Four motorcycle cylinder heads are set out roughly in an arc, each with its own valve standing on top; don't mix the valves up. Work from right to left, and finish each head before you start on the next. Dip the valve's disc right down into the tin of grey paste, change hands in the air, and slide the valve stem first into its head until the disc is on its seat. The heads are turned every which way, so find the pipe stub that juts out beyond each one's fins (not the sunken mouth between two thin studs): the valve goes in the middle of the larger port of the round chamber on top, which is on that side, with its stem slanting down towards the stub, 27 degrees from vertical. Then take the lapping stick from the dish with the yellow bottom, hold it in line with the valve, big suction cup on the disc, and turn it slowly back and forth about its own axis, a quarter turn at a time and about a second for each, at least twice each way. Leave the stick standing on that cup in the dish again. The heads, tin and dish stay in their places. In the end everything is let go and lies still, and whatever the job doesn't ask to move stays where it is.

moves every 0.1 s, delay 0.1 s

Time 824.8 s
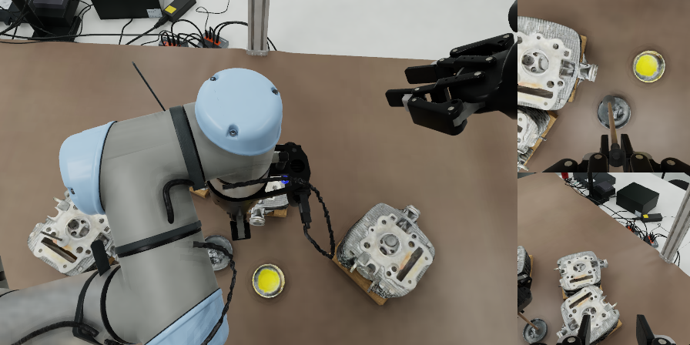C566 R546583314447570547566500575043 L499644284497600500514501401015

L551544430
L538532446
L526521463
L515511479
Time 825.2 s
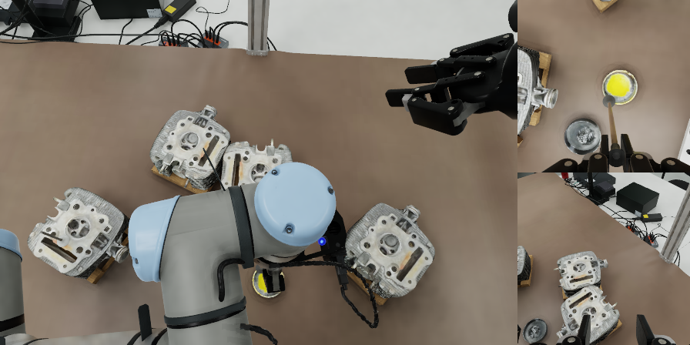C566 R546583314447570547566500575043 L509654270497600500514501401015

L508505489
L505502494
L503500496
L503500497
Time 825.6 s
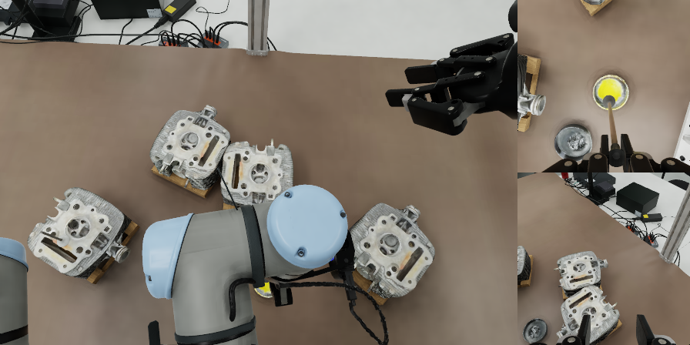C566 R546583314447570547566500575043 L511656267497600500514501401015

L502499498
hold
hold
hold
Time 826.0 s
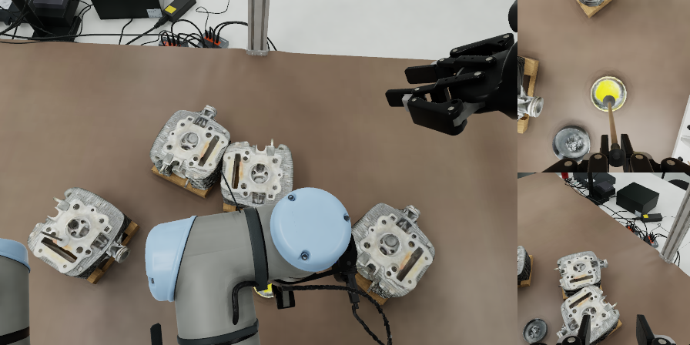C566 R546583314447570547566500575043 L512655266497600500514500401015

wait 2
L499506501500499499490
L499511501
L499516501
L498520501
L498522501
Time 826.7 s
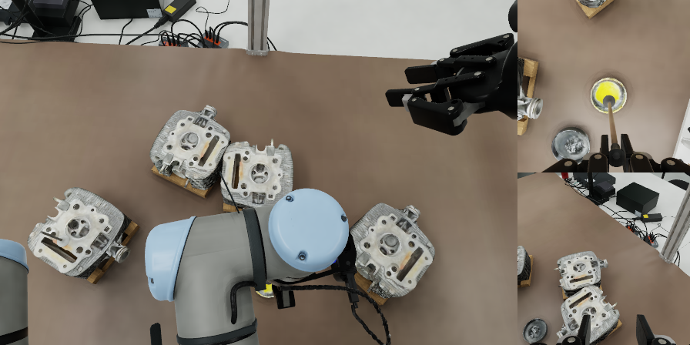C566 R546583314447570547566500575043 L512657267498600500515500401015

L499523500
L499524499
L499524499
L499524500
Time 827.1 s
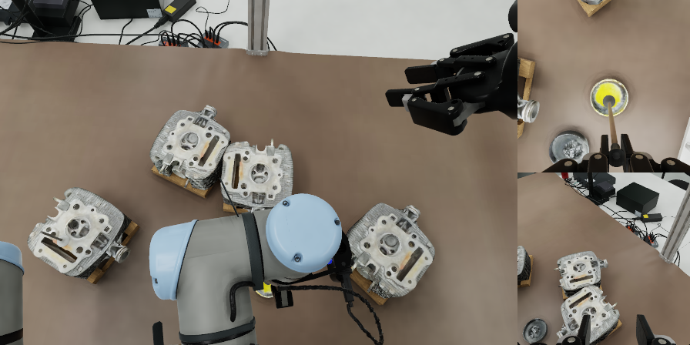C566 R546583314447570547566500575043 L512662267498600500515500401015

L498524500
L498522500
L498519500
L499515500
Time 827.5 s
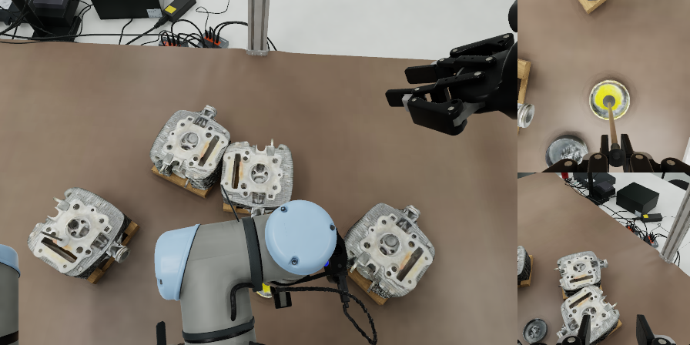C566 R546583314447570547566500575043 L512667267498600500515500401015

L499512499
L499510499
L499508499
L498506500500500500530
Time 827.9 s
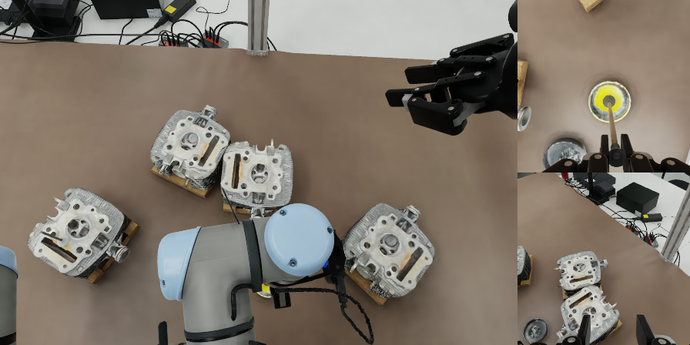C566 R546583314447570547566500575043 L512669267498600500515500401015

L498504500500500500530
L498503500500500500530
L498503500500500500530
L499502500500500500520
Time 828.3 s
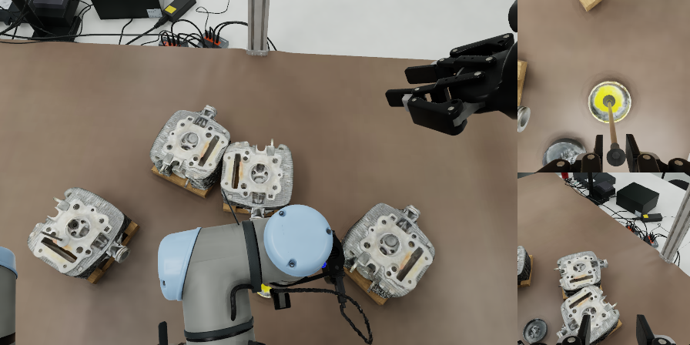C566 R546583314447570547566500575043 L512670267498600500515500401039

L499502500500500500505
L499491500
L500481500
L500458500
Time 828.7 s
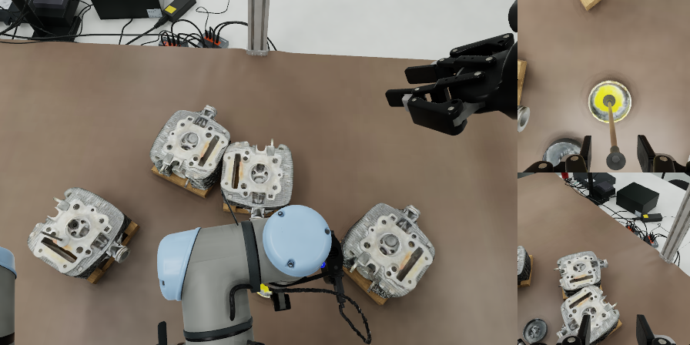C566 R546583314447570547566500575043 L511670267498600500515500401045

L501438500
L488431514501500496500
L474432527502501492500
L461437540502501489500
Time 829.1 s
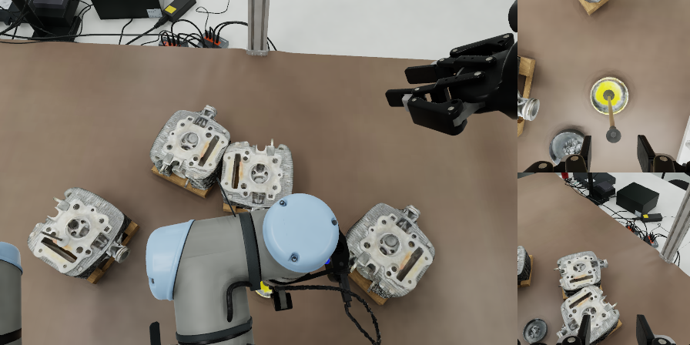C566 R546583314447570547566500575043 L510657268500600500515500401045

L451442548503501487500
L459458539502501490500
L458459541503501489500
L456459542503501489500
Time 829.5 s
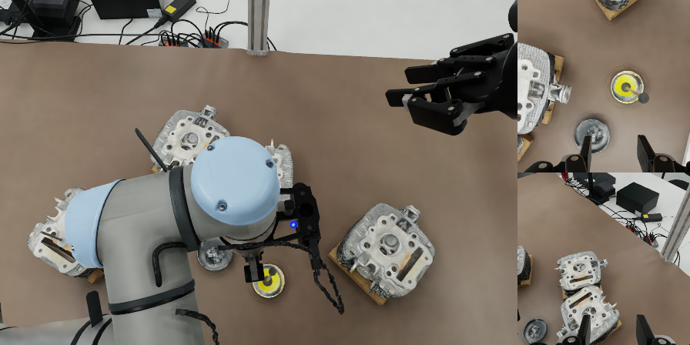C566 R546583314447570547566500575043 L500644278509600502514501401045

L451455547503501487500
L447451551504501486500
L458461540503501489500
L457460541503501489500
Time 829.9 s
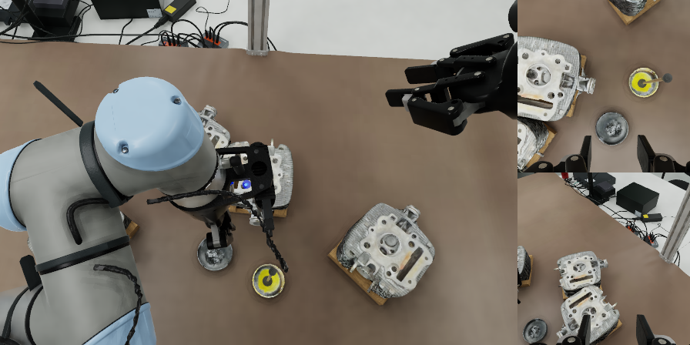C566 R546583314447570547566500575043 L488634290519598504513502401045

L456459543503501489500
L451455547503501488500
L447451551504501487500
L458461540503501489500
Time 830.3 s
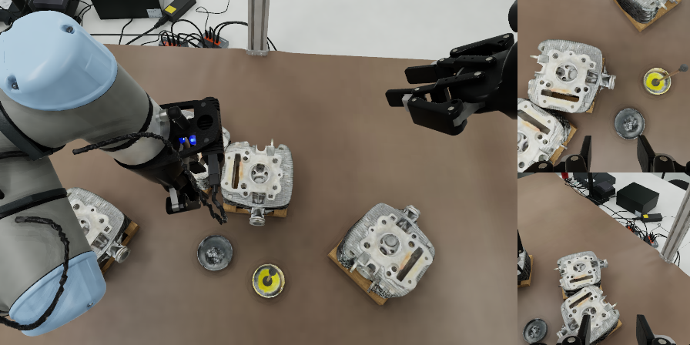C566 R546583314447570547566500575043 L478625300528596506513503401045

L457459541503501489500
L456458542503501489500
L451454547504501488500
L447451551504501487500
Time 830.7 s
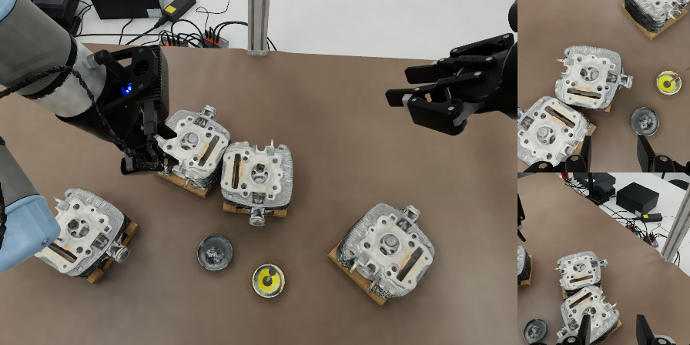C566 R546583314447570547566500575043 L467615310537592508512504401045

L458461540503501489500
L457461542503501489500
L455459543503501489500
L451455548504501488500
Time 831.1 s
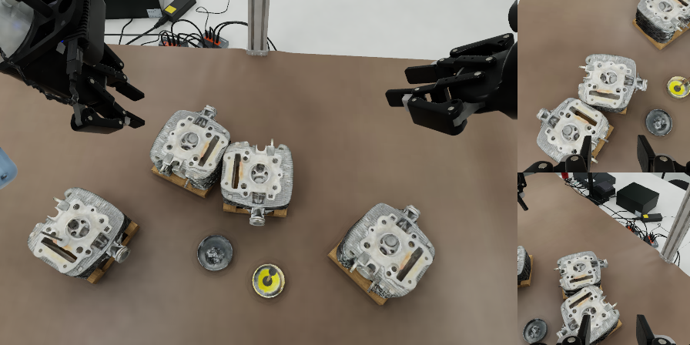C566 R546583314447570547566500575043 L456605321546588510512505401045

L446451552504501487500
L457462540504501490500
L456461541503501489500
L454459542503501489500
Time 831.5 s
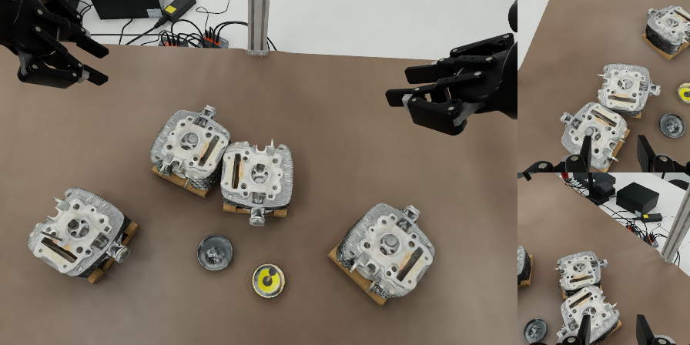C566 R546583314447570547566500575043 L445595332555583513512507401045

L457461540504501488500
L460463538504501487500
L470474527503500490500
L480483517502500493500
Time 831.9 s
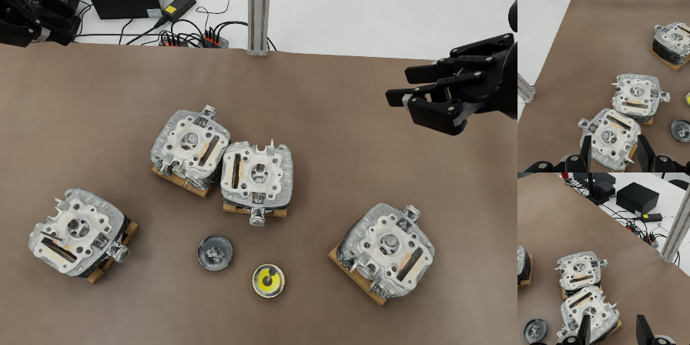C566 R546583314447570547566500575043 L436586342563576515512509401045

L488490509501500496500
L494495505
L497497503
L498498502
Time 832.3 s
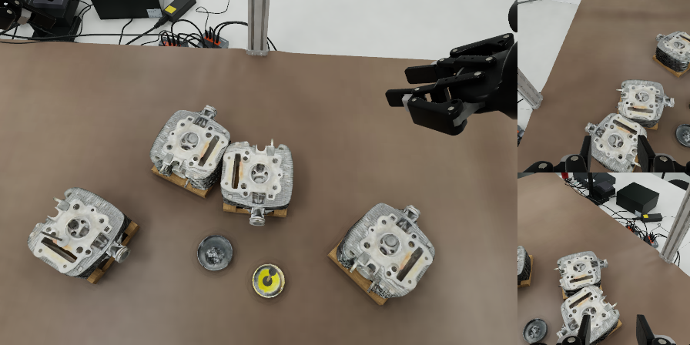C566 R546583314447570547566500575043 L433584344566574515512510401045

hold
hold
hold
hold
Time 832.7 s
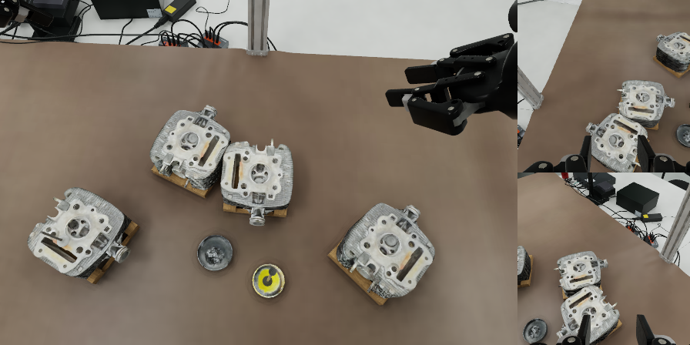C566 R546583314447570547566500575043 L432584344566574515512509401045

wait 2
R496503502
R485510508500498499500
R466523517500496499500
R443538526500493498500
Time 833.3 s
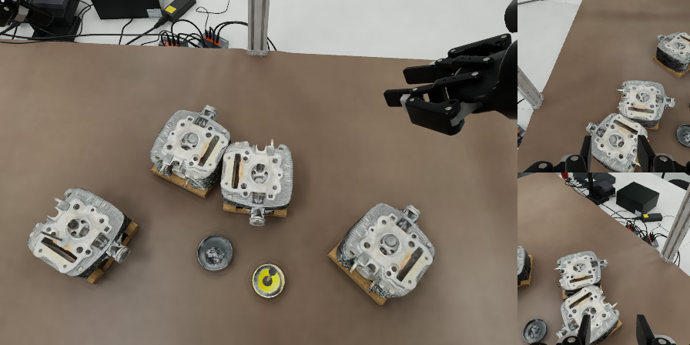C566 R544584315447571547566500575043 L432583344566574515512509401045

R417554531500490498500
R392569532500487498500
R409558524500489499500
R391567518500487499500
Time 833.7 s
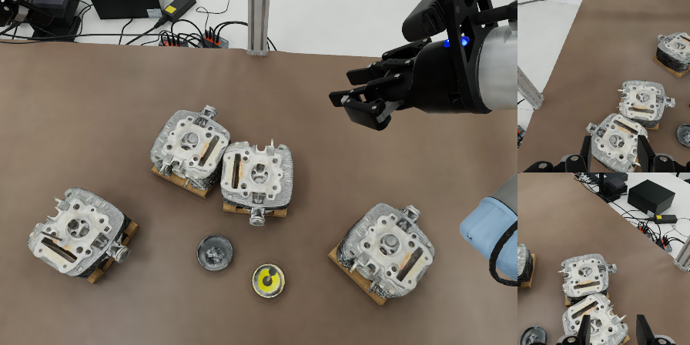C566 R524598322444572542559499580043 L433583344566574515512510401045

R373576508500486499500
R395562504500488499500
R374572492500487500500
R405553490500490500500
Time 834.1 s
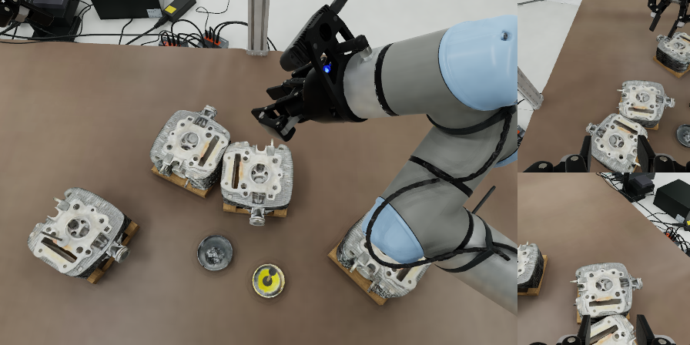C566 R498614325441572536551499586043 L433583344566574515512510401045

R383563478500488500500
R410547480500491500500
R387557466500489500500
R413543471500491501500
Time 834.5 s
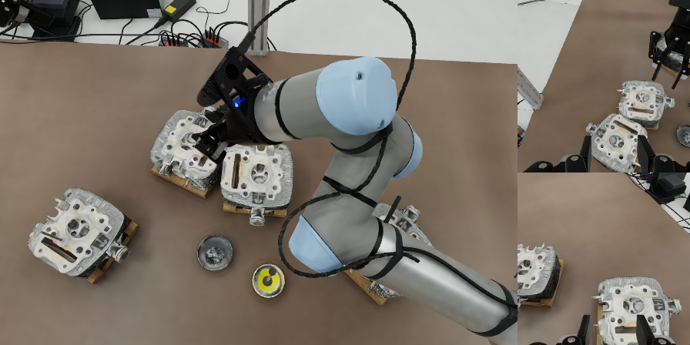C566 R474627321438572531543499590043 L433583344566574515512510401045

R391552455500489501500
R377556439500488501500
R398545447500490501500
R391545435500489501500
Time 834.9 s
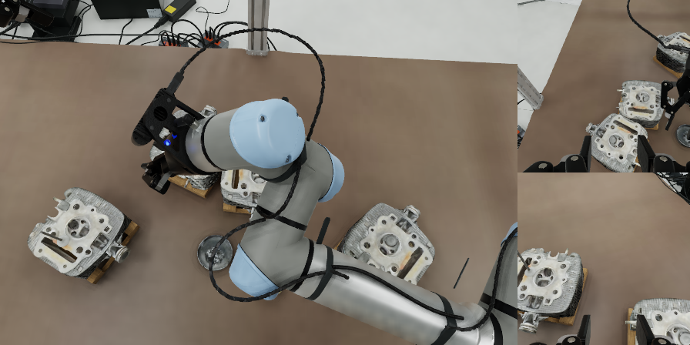C566 R447640310435572525535499594043 L433583344566574515512510401045

R393542428500490502500
R417531441500492501500
R420528439499492502500
R432522444499493501500
